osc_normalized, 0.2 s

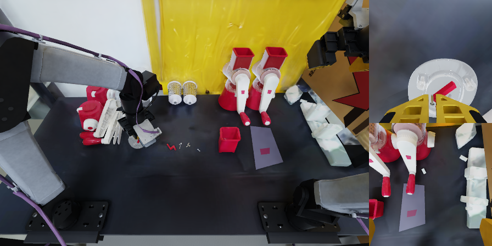R 276 -360 298, 43 -1 -90, -3 -100 0, 93. L 256 155 26, -4 2 -100, -64 77 4, 2. Camera -88 1 526, 63 -1 -78, 0 -100 1

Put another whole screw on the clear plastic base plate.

[0.000, 0.000, 0.000, 0.000, 0.000, 0.000, -1.00, -0.002, 0.002, -0.003, 0.009, -0.002, -0.004, 1.00]
